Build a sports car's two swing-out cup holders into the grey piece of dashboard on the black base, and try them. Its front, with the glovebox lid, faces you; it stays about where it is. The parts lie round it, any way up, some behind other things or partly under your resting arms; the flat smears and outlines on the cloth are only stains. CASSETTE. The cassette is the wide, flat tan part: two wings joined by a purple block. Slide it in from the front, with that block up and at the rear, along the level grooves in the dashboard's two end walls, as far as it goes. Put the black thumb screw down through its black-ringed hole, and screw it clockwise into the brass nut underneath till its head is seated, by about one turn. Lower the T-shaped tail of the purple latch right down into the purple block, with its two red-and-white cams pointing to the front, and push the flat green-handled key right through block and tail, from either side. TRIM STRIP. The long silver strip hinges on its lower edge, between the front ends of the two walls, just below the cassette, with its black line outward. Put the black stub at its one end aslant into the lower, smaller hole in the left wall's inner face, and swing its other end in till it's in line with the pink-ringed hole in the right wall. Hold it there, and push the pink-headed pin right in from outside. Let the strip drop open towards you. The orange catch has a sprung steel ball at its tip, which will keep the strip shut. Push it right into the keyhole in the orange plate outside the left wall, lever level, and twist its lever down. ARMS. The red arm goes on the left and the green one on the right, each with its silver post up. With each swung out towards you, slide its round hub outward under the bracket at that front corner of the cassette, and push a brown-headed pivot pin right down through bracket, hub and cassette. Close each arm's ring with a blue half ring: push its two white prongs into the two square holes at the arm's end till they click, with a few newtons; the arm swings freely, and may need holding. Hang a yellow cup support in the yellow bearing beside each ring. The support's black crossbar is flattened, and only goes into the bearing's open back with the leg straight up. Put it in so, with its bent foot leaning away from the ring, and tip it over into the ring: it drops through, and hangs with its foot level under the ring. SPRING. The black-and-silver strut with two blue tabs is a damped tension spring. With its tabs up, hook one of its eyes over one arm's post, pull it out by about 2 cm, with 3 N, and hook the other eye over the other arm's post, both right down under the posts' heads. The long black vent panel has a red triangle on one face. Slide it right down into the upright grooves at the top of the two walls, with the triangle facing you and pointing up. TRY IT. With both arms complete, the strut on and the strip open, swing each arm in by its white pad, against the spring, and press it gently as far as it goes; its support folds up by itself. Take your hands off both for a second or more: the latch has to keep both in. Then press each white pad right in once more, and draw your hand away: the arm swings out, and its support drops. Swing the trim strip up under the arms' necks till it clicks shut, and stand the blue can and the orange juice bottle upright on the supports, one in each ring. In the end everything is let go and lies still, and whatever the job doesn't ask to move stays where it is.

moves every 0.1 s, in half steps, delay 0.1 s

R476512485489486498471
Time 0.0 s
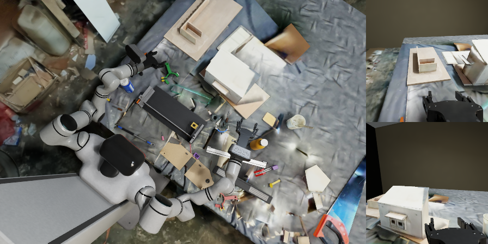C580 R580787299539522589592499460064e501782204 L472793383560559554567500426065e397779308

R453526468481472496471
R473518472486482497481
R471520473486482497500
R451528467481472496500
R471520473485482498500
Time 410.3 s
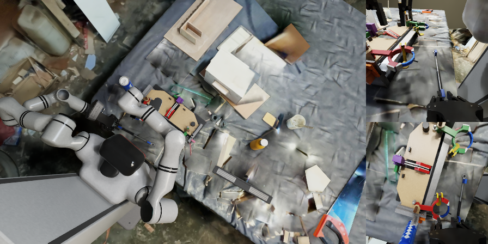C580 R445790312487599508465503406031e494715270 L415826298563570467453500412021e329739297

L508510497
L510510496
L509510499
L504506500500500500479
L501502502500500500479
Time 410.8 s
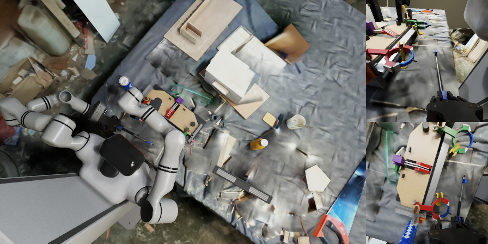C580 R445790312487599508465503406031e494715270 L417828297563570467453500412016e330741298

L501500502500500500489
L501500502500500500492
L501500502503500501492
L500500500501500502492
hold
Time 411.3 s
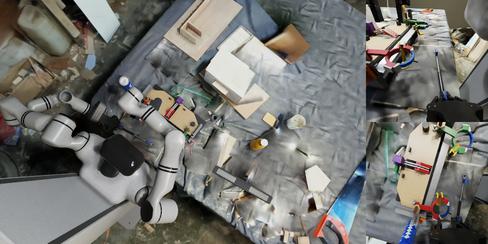C580 R445790312487599508465503406031e494715270 L417828297563571467453500412009e330741298

hold
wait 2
R523494480 L499486503
R547488463 L501472502
R560486457 L502466503
R539492472 L501478502
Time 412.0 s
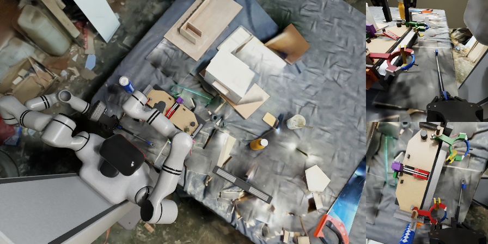C580 R451789307487599508465503406031e501715268 L418824297562571467453500412009e330738299

R539492472 L514468510500502500492
R547488463 L529450519
R558486458 L539440527501504497492
R539492472 L524462515
R538492471 L527464516502506499492
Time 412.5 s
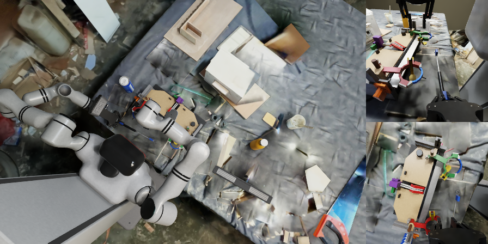C580 R462786298487599508465503406031e514714261 L423814301562571466452499412009e331733305

R546490461 L535452521
R559488455 L544442529503506498492
R540492470 L527462516
R517498489 L532466517502506499492
L542460521
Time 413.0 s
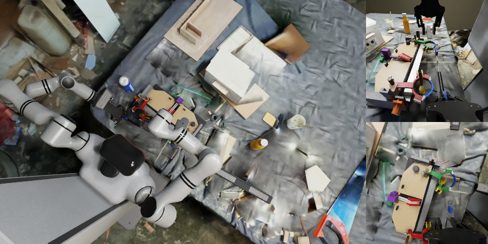C580 R472784291487599508465503406031e523713253 L431804305560571464449500414009e335729314

L554452529502506499492
L535468518
L538472518e530508533
L548470524499504498492e540512541
L563462531501508497492
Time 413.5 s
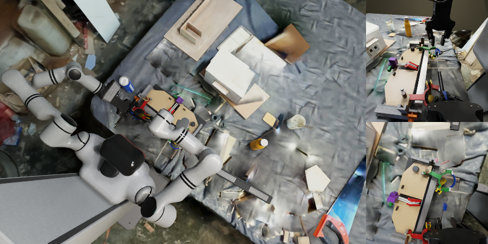C580 R472784290487599508465503406031e523713253 L441796311559571462446499416009e343728325

L543472515
L543474515
L551474520499504498492
L564464526501506497492
L545474514499506498492
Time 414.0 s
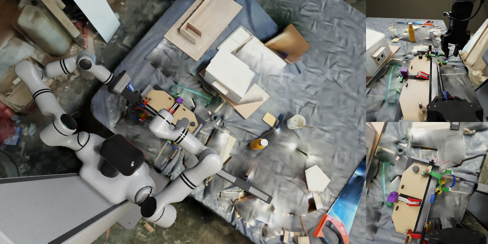C580 R472784290487599508465503406031e523713253 L454789318558571460443500418009e355728334

Re502490496 L546488516501506497492
Re502488496 L552502522500506500492
L550500518
L530516507499504498492
L515530502
